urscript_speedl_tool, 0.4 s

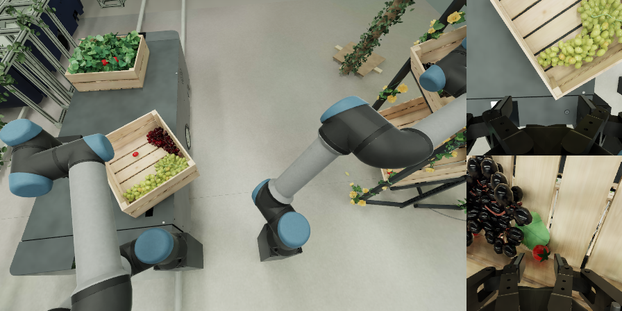R 843 661 667, 40 89 22, 22 13 -97, 38. L -538 708 307, 2 100 0, 100 -2 8, 85. Camera 1027, -2 87 48, 100 2 0

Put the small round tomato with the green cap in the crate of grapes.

speedl(in_tool([0.001, 0.000, -0.001, 0.00, 0.00, 0.00]), a=5) # right
rq_move(141) # right
speedl(in_tool([0.000, 0.000, 0.000, 0.00, 0.00, 0.00]), a=5) # left
rq_move(0) # left
